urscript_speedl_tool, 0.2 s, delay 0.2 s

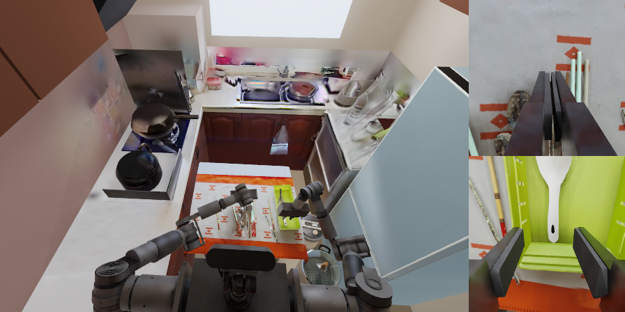R 306 1182 561, -10 99 5, 99 10 2, 36. L 76 1206 702, 15 94 32, 99 -15 -1, 1. Camera 1261, 0 75 66, 100 0 0

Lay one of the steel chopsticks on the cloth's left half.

speedl(in_tool([0.000, 0.000, 0.000, 0.00, 0.00, 0.00]), a=5) # right
rq_move(139) # right
speedl(in_tool([0.051, -0.230, -0.016, 0.30, -0.08, -0.22]), a=5) # left
rq_move(255) # left
